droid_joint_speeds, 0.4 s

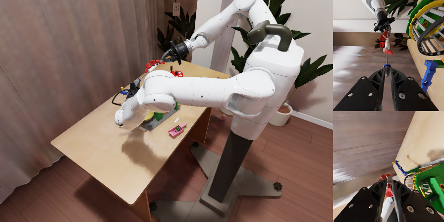R joints 34 -57 -77 -90 -150 34 28, 553 -96 284, 53 79 -32, -42 -9 -91, 10. L joints -7 -55 68 -69 3 -30 71, 561 134 256, 50 -86 9, 1 -10 -99, 11. Camera -54 745 856, 41 -59 -69, -82 -57 0

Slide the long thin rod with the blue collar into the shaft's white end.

[0.00, 0.00, 0.00, 0.00, 0.00, 0.00, 0.00, 1.00, 0.02, 0.05, -0.15, -0.06, 0.03, 0.05, -0.13, 1.00]
